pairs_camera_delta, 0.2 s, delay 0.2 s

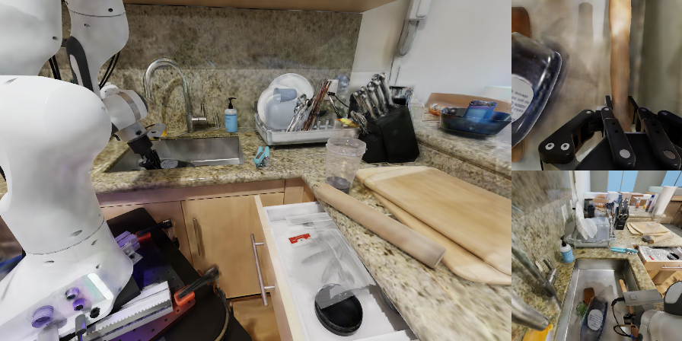R -388 13 851, 33 82 47, 22 42 -88, 26. Camera 508, 0 -89 -46

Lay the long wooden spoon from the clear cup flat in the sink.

position x=+2 y=+57 z=+62 rotation rx=+1.8 ry=+2.8 rz=+1.8 grip=-26
